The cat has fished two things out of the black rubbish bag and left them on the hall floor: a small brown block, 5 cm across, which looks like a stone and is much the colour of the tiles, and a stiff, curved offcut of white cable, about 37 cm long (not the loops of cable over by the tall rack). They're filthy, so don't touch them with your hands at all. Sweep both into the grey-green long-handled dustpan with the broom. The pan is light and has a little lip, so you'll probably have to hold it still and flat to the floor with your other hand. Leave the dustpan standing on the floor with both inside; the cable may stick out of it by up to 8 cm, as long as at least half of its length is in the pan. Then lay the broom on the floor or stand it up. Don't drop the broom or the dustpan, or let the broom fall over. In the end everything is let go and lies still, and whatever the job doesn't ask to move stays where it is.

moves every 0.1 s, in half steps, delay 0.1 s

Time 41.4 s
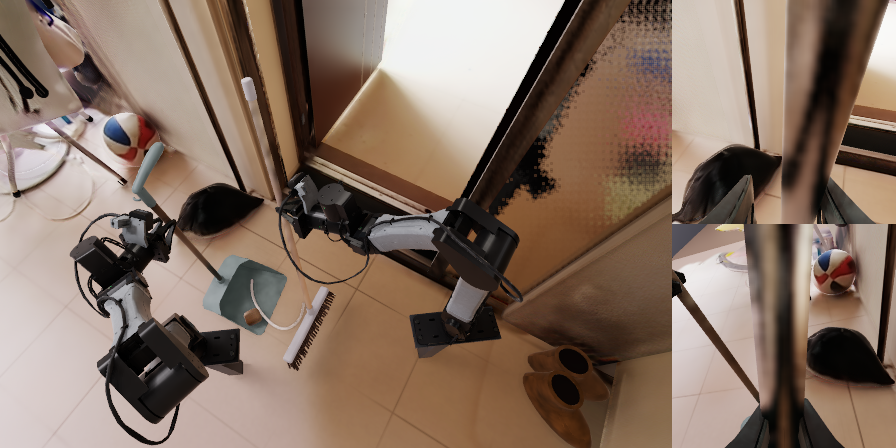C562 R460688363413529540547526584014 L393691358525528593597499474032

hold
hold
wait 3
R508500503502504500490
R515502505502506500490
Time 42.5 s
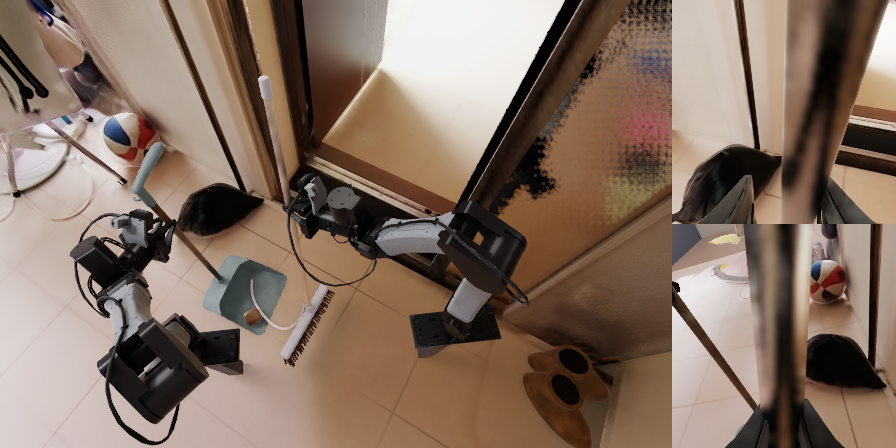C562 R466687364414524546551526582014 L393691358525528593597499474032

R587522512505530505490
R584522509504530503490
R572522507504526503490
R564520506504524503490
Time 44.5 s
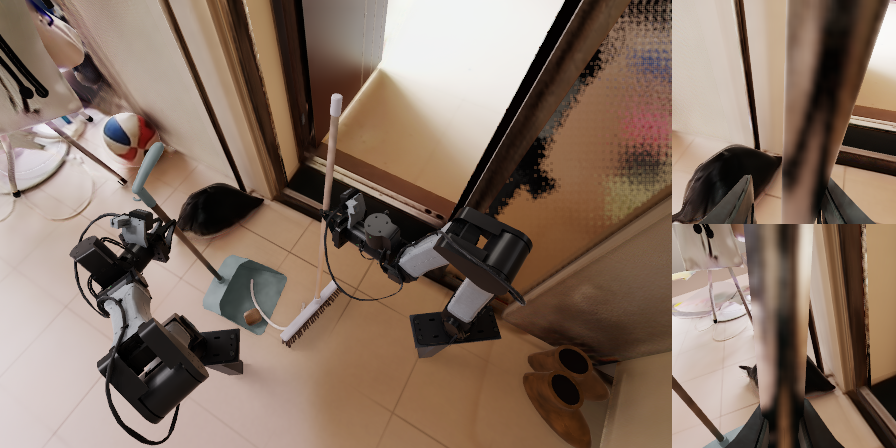C562 R487697366426515565567525570014 L393691358525528593597499474032

R500516500
R500508498
R500508500
R500508500
R500508500
R500506498
R500506498
R498506498
R498504498
R500504500
R500504500
R500504500
R500504498
R500504500
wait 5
R496486501
R493468503
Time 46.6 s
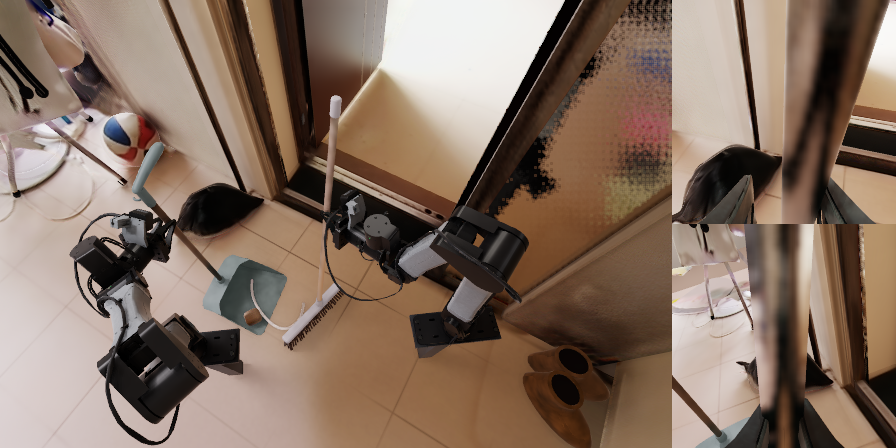C562 R487698366427517566568526569014 L393691358525528593597499474032

R495464503
R496466497505498505490
R494470499507498507490
R494476499507498507490
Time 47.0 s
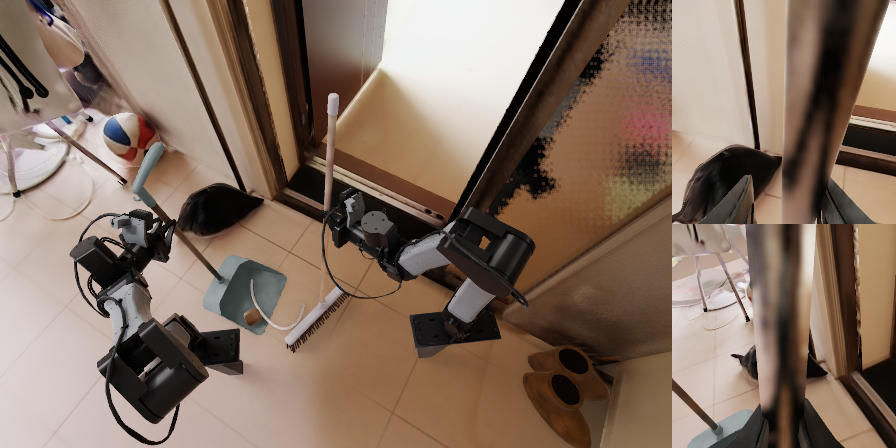C562 R487698367428521566569525568014 L393691358525528593597499474032

R494480499507498507490
R494484499507498505490
R493486503505500505490
R491486509505500505490
R481486519505500505490
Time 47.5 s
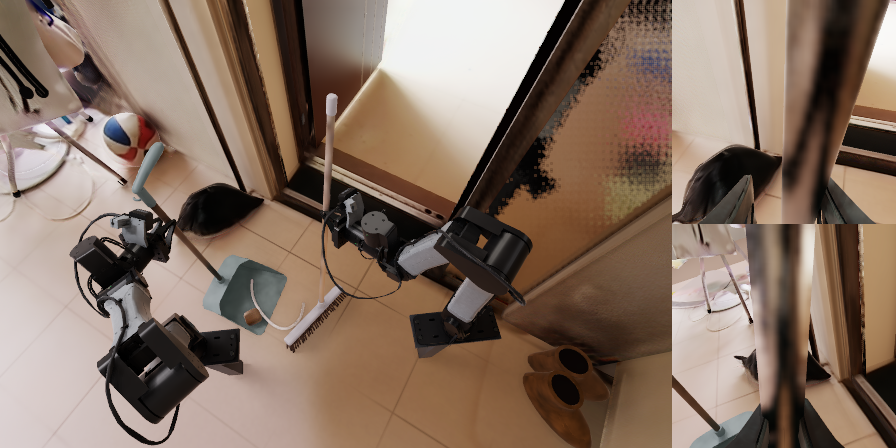C562 R487698367427519565568525569014 L393691358525528593597499474032

R471486528
R461486538
R457484544
R453482551505500505490
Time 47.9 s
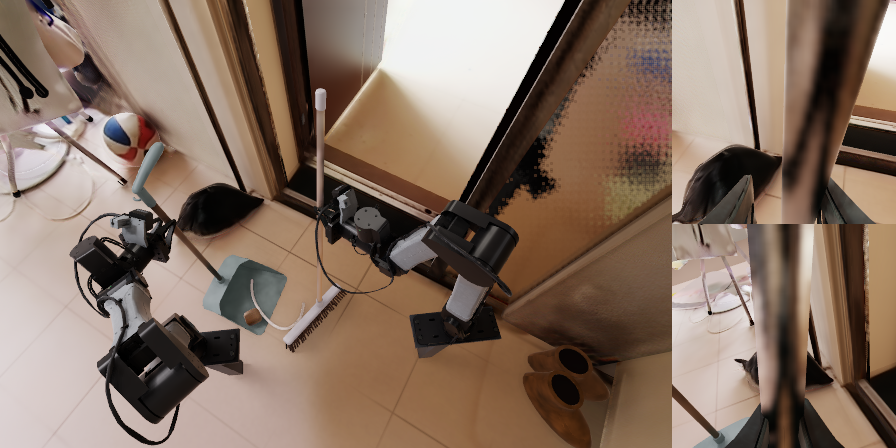C562 R482699371426519565568525569014 L393691358525528593597499474032

R453478553507502505490
R453474555509502508490
R454472558509502508490
R459468556509504508490
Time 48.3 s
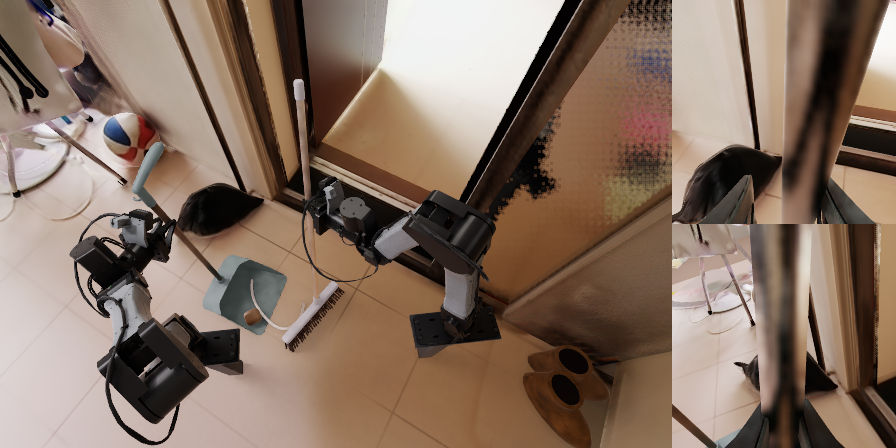C562 R474701377426520564567525570014 L393691358525528593597499474032

R463464555511504510490
R469460552511504510490
R474458549513504510490
R482454540513504510490
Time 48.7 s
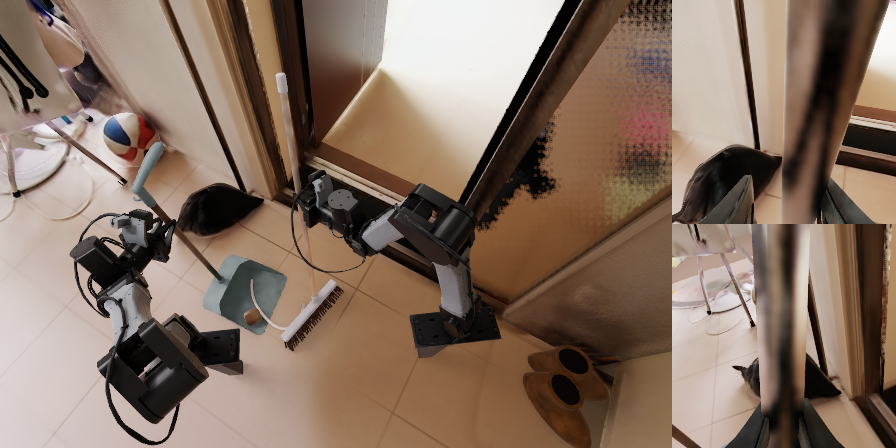C562 R468703383425520563567526570014 L393691358525528593597499474032

R486452534513504510490
R494452527511506510490
R496452524511506510490
R503434519511506510490
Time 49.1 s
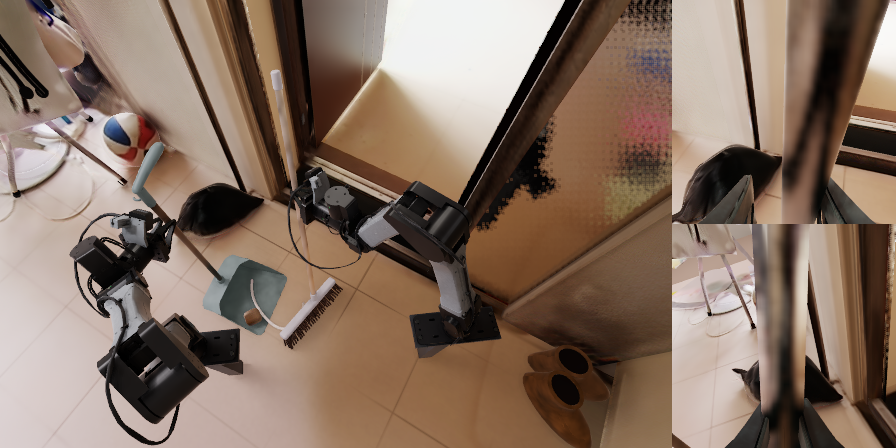C562 R466703385425520563566526571014 L393691358525528593597499474032

R506418515511506510490
R532398489511506510490
R557378462512504512490
R574378443514504516490
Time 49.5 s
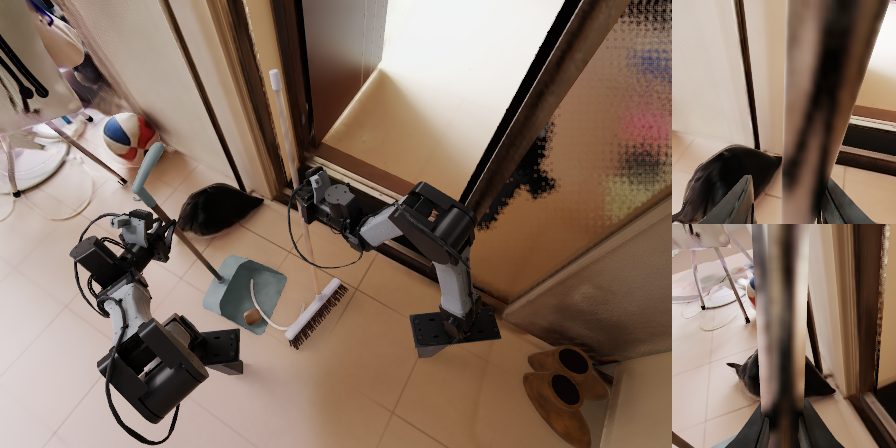C562 R469702384427523564568522570014 L393691358525528593597499474032

R575390437511504522490
R559416451507504521490
R544432467503504519490
R521440483503504519490
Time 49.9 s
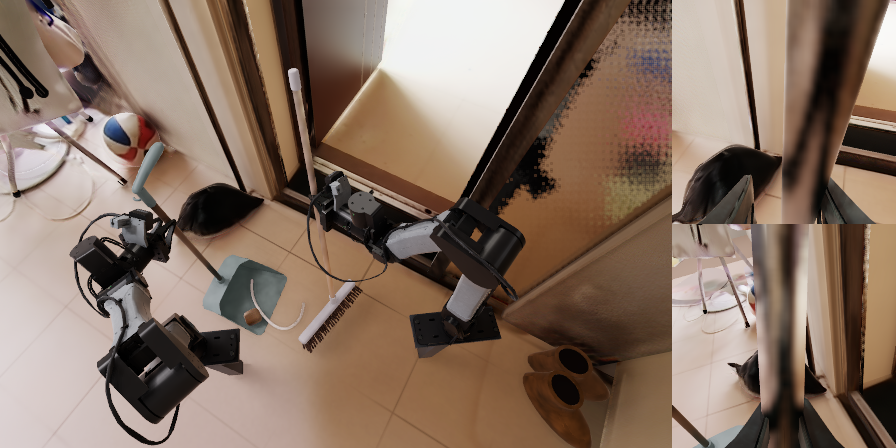C562 R480693375427520565568520570014 L393691358525528593597499474032

R509442491503502519490
R504444499503502519490
R502444498503502519490
R502444498503502519490
R502444498503502519490
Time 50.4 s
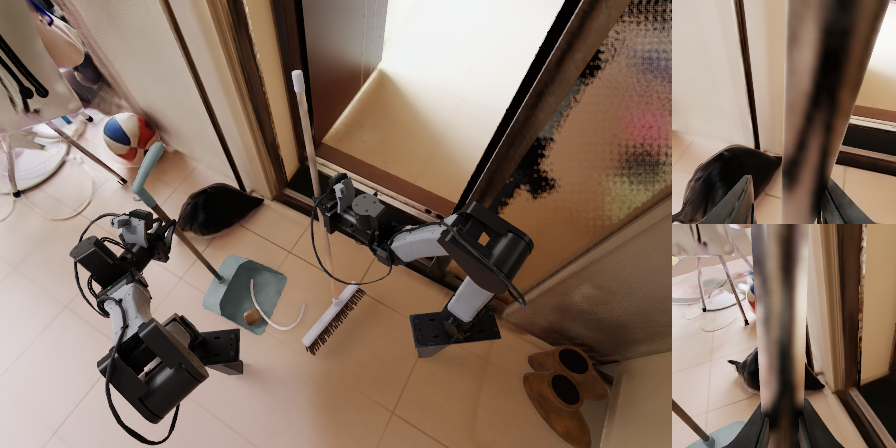C562 R482692373427521565568520570014 L393691358525528593597499474032

R502450498503502519490
R500468500500502514490
R500486500499502508490
R500496500
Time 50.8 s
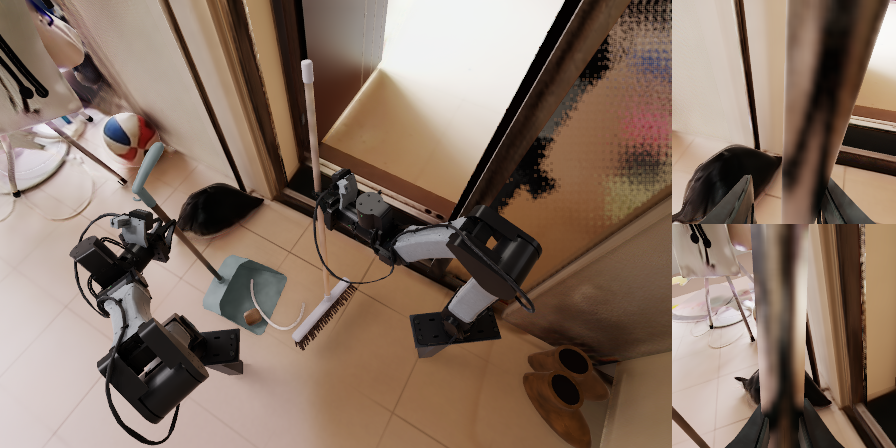C562 R482686373426514566567523570014 L393691358525528593597499474032

hold
hold
hold
hold
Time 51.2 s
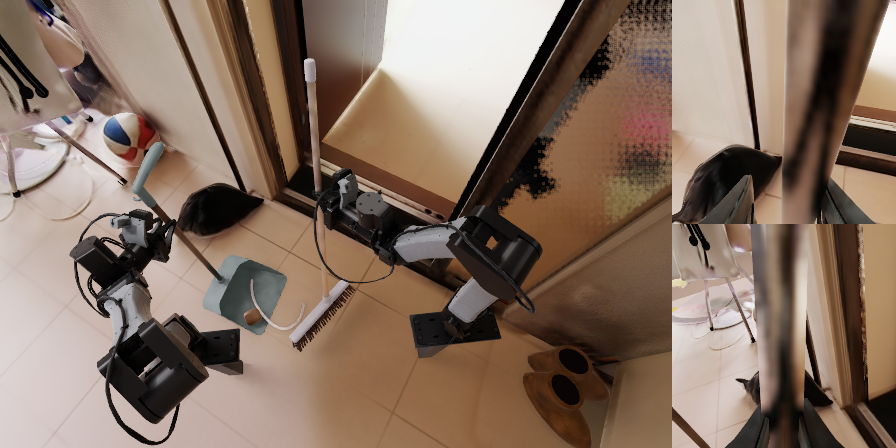C562 R482686374427514566568525570014 L393691358525528593597499474032

R496500501
R493504505500500500490
R486512514496502497490
R478520521495502495490
R464532533493504493490
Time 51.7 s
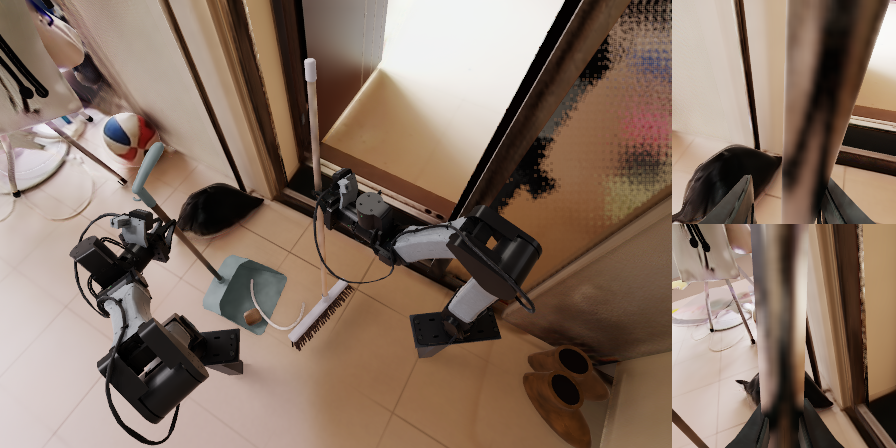C562 R482686374427514567568525569014 L393691358525528593597499474032

R457542542491506491490
R454548545489506490490
R456550546487506490490
R461546542489506492490
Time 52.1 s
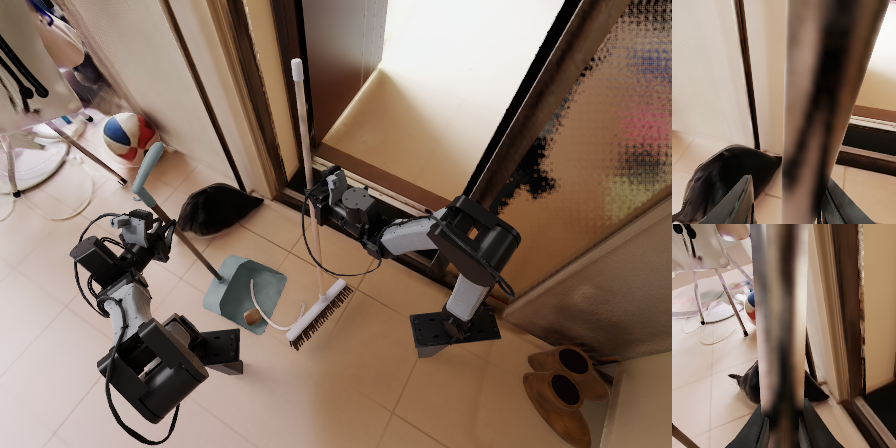C562 R477692379429520568570524567014 L393691358525528593597499474032

R463542539491506492490
R468538533493504493490
R471538530493504493490
R478538523493502495490
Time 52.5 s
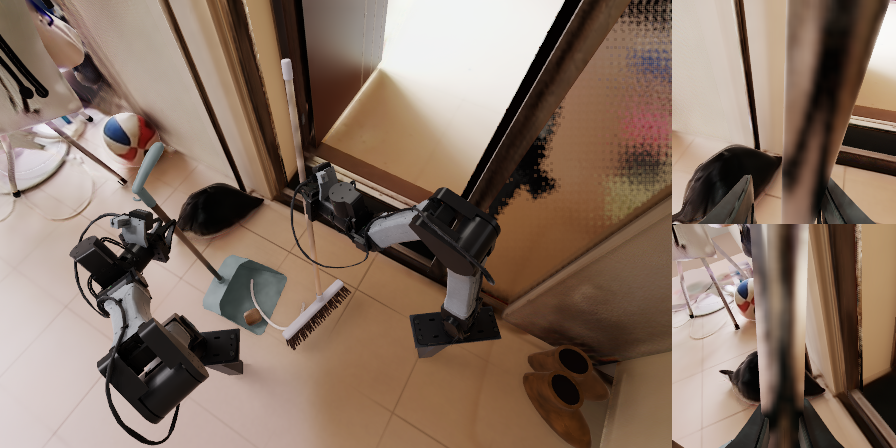C562 R472696384432524569573525564014 L393691358525528593597499474032

R483540516495502495490
R488538510495500495490
R491534509
R489526508
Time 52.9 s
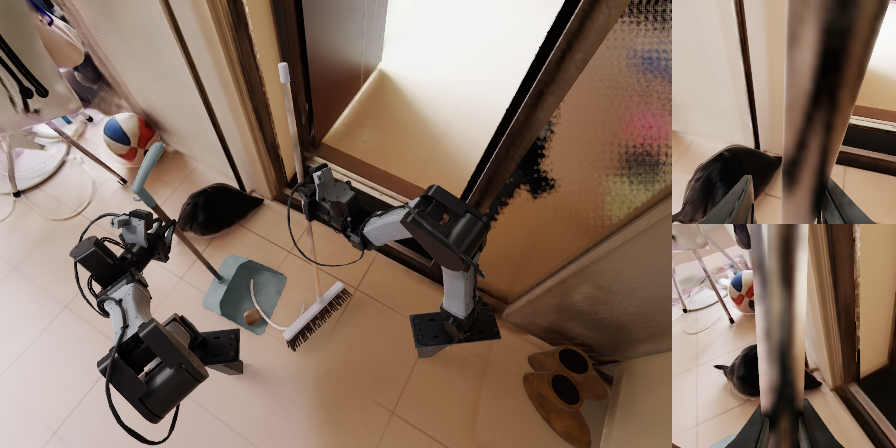C562 R471700385433527569574525562014 L393691358525528593597499474032

R489524508
R491524509
R491524507
R491522507
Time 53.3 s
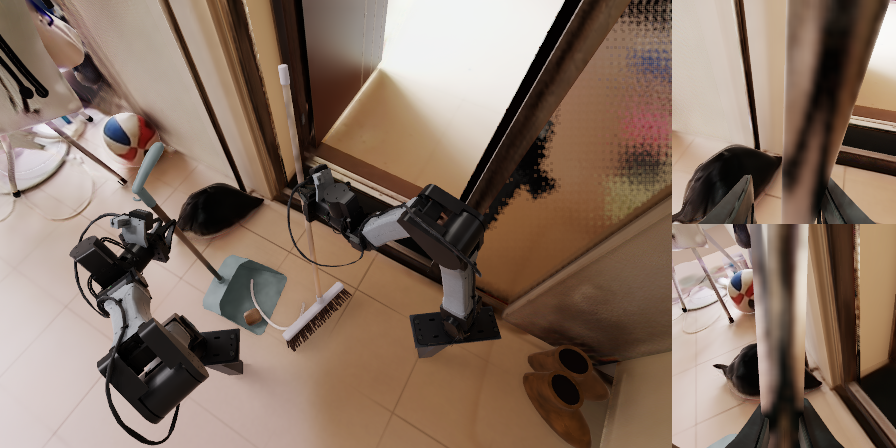C562 R471702386433527569574525562014 L393691358525528593597499474032

R491520507
R491520507
R491520507
R493516505
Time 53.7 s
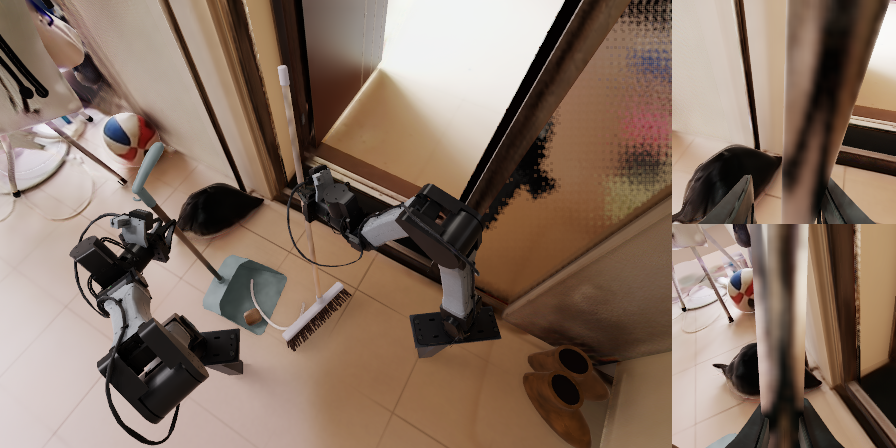C562 R470703386433528569574524562014 L393691358525528593597499474032

R495506503
R495498503
R498496502
hold
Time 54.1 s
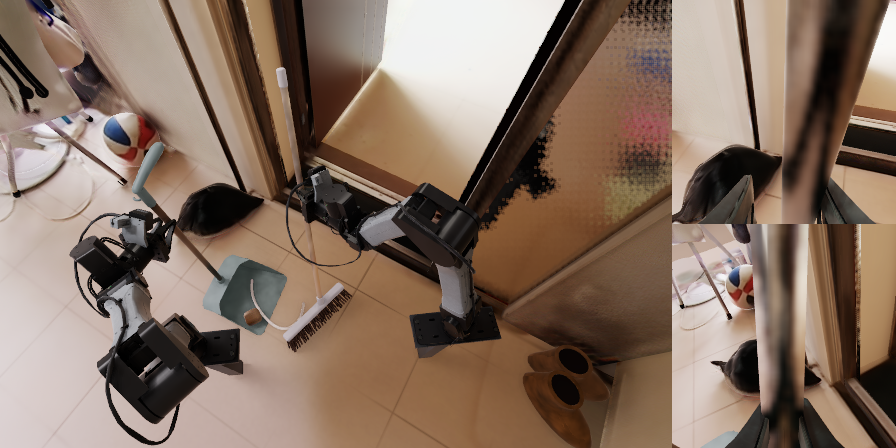C562 R470704386433528569574524562014 L393691358525528593597499474032

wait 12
R499504504
R495506507
R487508516498500500490
R478506525498498500490
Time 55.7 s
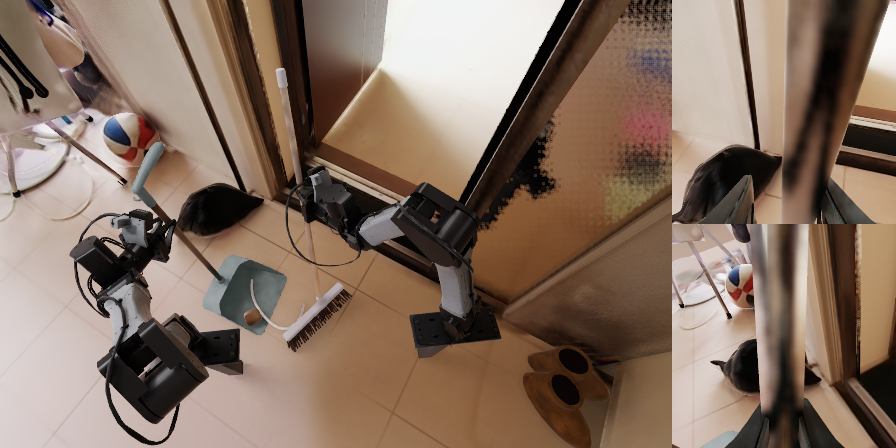C562 R469706387434530569575524562014 L393691358525528593597499474032

R470496536
R467492541
R464490545
R462490545
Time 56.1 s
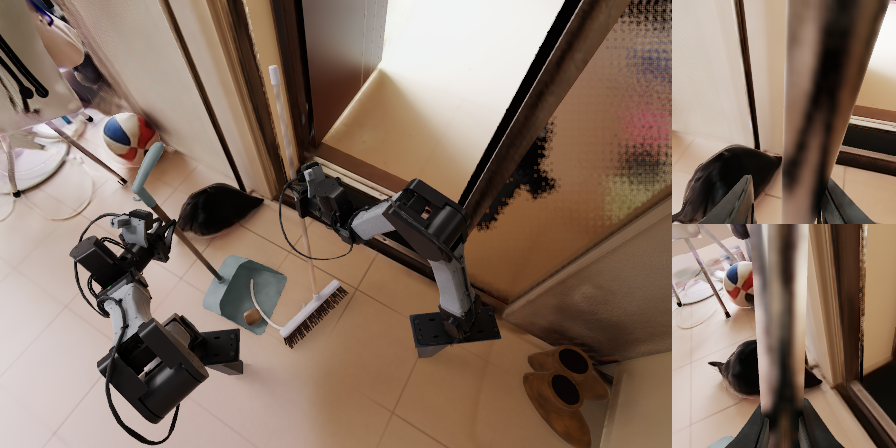C562 R465706392433530568575524562014 L393691358525528593597499474032

R462490545
R464488545502500502490
R464486545503500505490
R464482549505500505490
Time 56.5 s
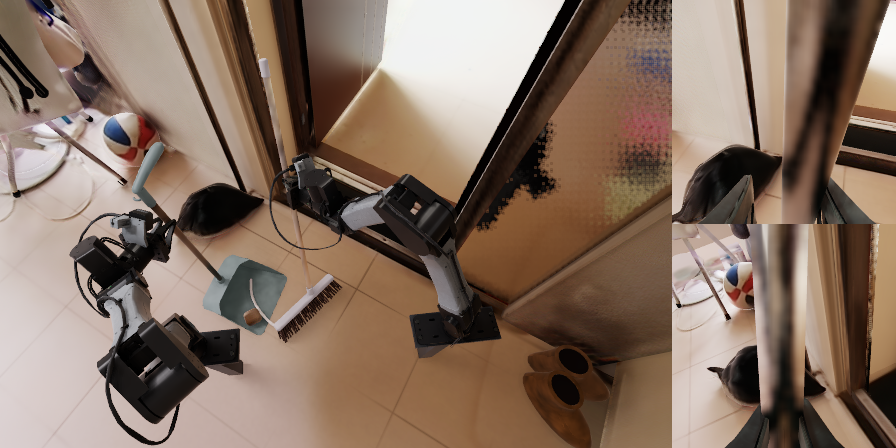C562 R458707398432531567574525563014 L393691358525528593597499474032

R465478553507502505490
R467476553507502505490
R470478550505502505490
R472480546
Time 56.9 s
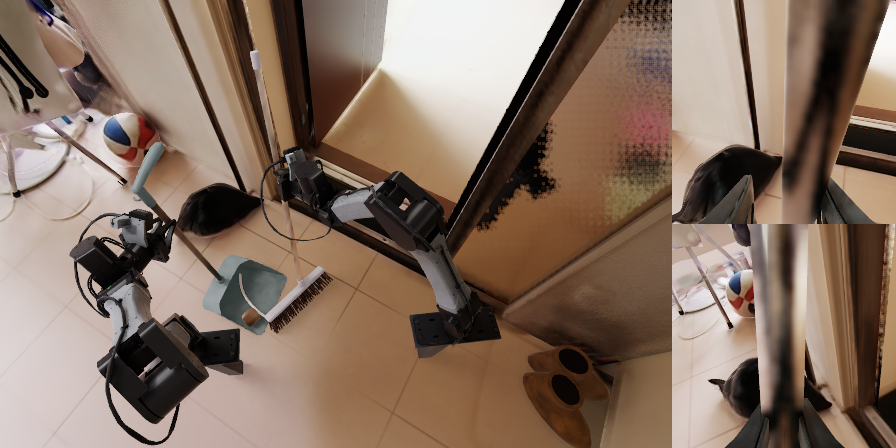C562 R452706405432529568573526563014 L393691358525528593597499474032

R478482539
R480482535506502503490
R485482528506500503490
R490484523
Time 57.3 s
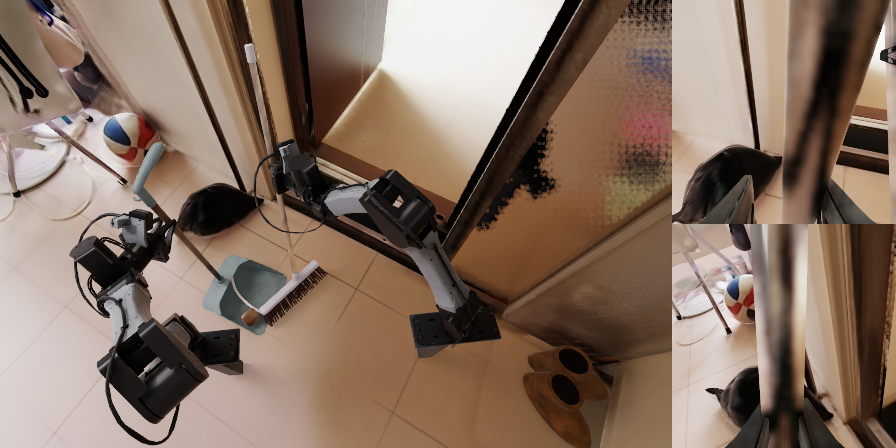C562 R448706409432528568573526563014 L393691358525528593597499474032

R497486518
R499484516
R500484514
R500484514
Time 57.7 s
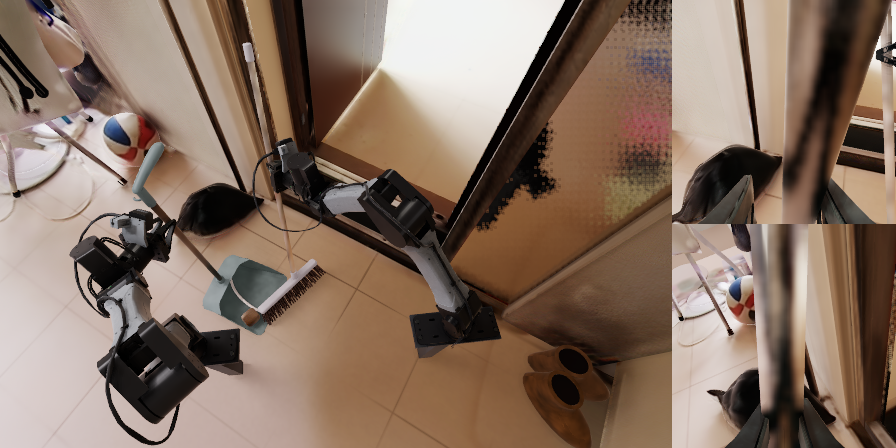C562 R447706410432528567573526563014 L393691358525528593597499474032

R507476505506502503490
R512468498506502503490
R525446482507502505490
R540420466509502506490
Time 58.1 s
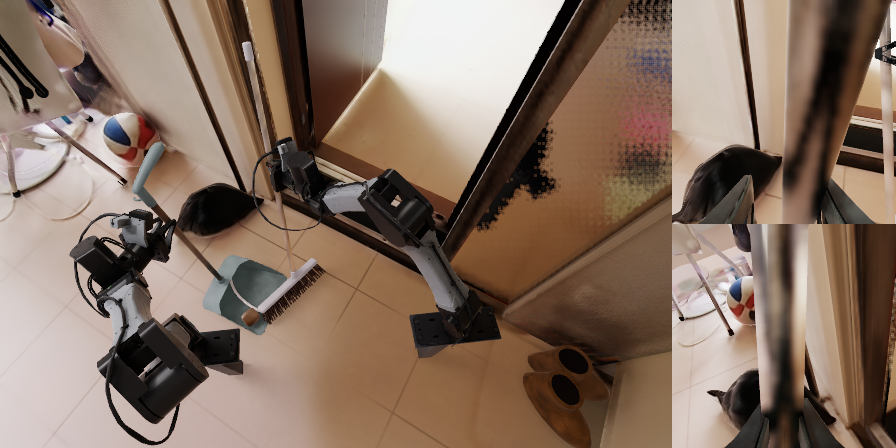C562 R447706411431528567573526564014 L393691358525528593597499474032

R560412443513502508490
R571412426514502512490
R578428417514502512490
R579450411511502510490
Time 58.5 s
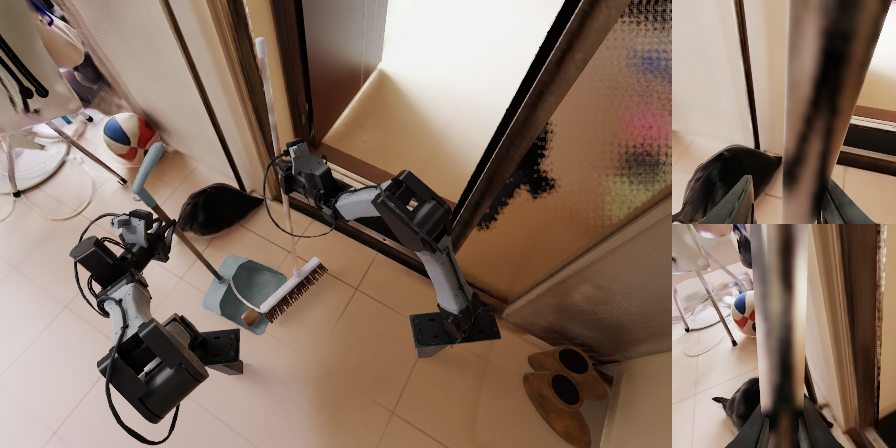C562 R458695402431519570572526564014 L393691358525528593597499474032

R577462409509500508490
R574464406509498508490
R562462415509498508490
R554462426509500508490
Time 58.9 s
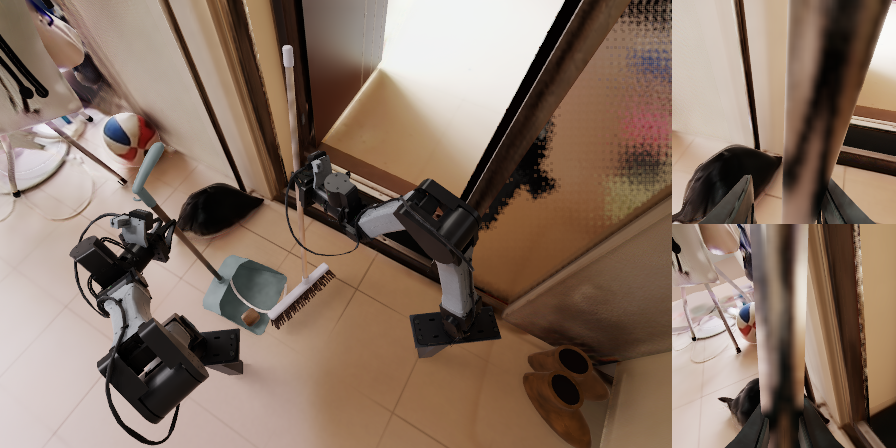C562 R469693391431514571571526565014 L393691358525528593597499474032

R539468444507500507490
R532476454505500505490
R521482469
R514484476
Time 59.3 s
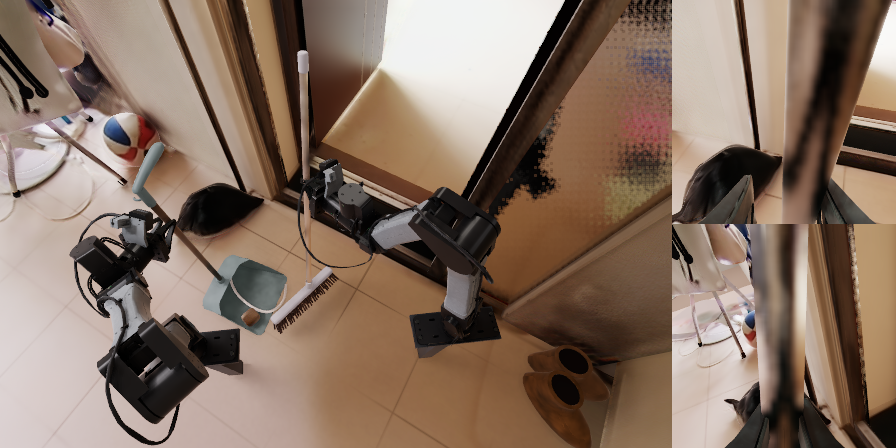C562 R475690385430511571571526566014 L393691358525528593597499474032

R509484479
R507482479
R507482479
R509482479
R506486485
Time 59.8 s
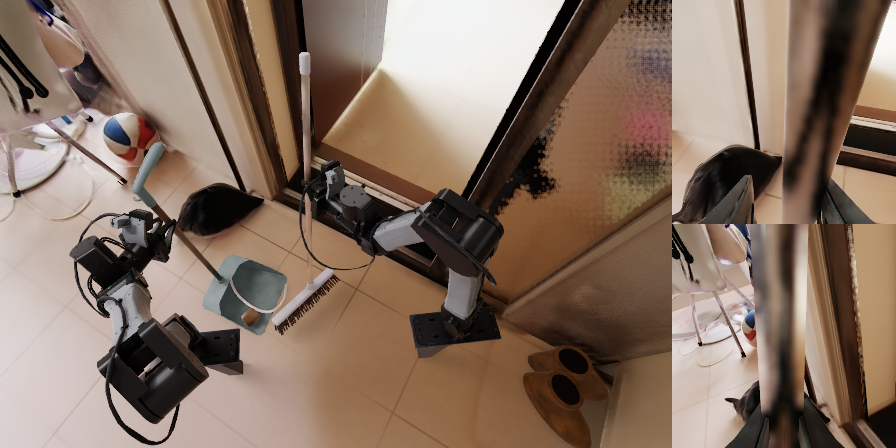C562 R475689383430510571571526566014 L393691358525528593597499474032

R503492492
hold
hold
hold
